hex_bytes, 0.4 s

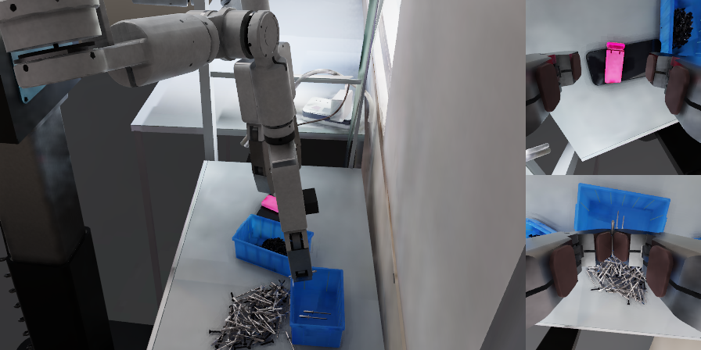R 69 736 789, 15 99 -1, 2 -1 -100, 15. L 37 733 1097, 14 98 -10, -55 0 -84, 101. Camera 830, 0 55 83, 100 0 0

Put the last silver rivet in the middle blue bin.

8BC825AF080284B8A5DA680080080080080080003C
